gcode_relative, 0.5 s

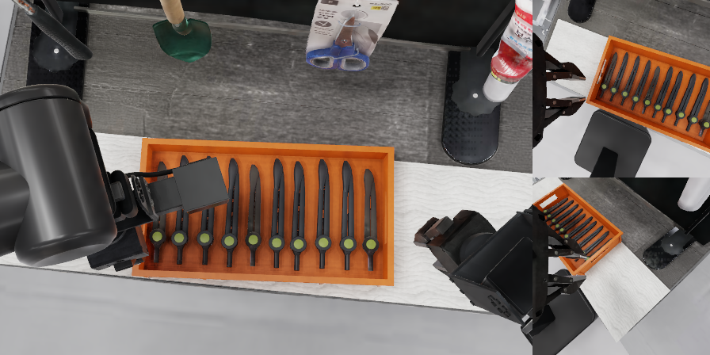R 406 -210 125, 17 19 -97, -65 -72 -25, 31. L 389 149 121, 0 0 -100, -92 -38 0, 30. Camera 298 -21 950, 21 2 -98, 9 -100 0

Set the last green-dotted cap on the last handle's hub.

T1 G91 G1 X0.0 Y0.0 Z0.0 A0.0 B0.0 C0.0 S30.8
T2 G91 G1 X0.5 Y0.6 Z0.4 A0.0 B0.0 C0.0 S30.6
